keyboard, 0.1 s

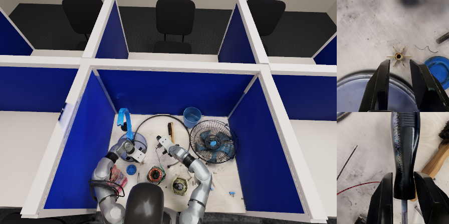R 9 984 313, -28 86 43, 74 -10 67, 22. L -152 999 240, 38 88 -28, -58 -2 -82, 23. Camera 1059, 1 87 49, 100 -1 0

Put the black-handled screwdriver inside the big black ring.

R> a3 f4 w5 i1 e3 x22
